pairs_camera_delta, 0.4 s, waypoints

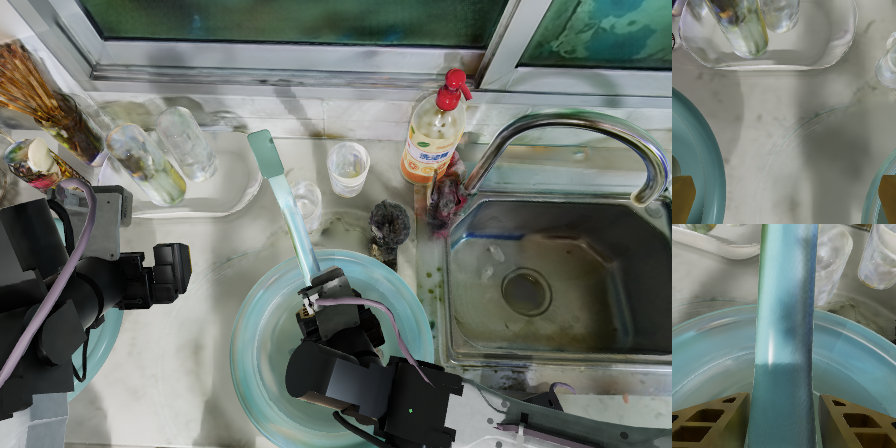R -16 116 625, -33 -43 84, 91 -39 16, 35. L -252 42 536, -2 -23 97, 100 -4 2, 93. Camera 768, 0 -36 -93

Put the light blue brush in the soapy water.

R: position x=+5 y=+33 z=+72 rotation rx=+5.2 ry=+4.5 rz=+14.0 grip=-5 | L: position x=+0 y=+0 z=+0 rotation rx=+0.1 ry=+0.0 rz=+0.0 grip=+1
